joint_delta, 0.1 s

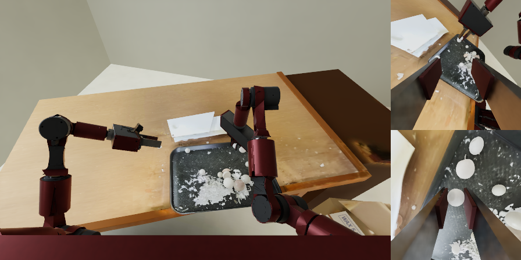R joints 140 -116 -75 -66 -34 107 50, 560 -168 71, 9 -7 -99, -81 -59 -3, 21. L joints -104 -98 99 -118 -51 98 9, 499 147 176, 16 -86 -48, -74 -43 51, 43. Torso joints 561. Base. Head 0 50. Camera 96 -1 718, 65 0 -76, 0 -100 0

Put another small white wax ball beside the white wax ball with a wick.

R498500500505501497500494 L500500500500500500500498 B500500500 E500500
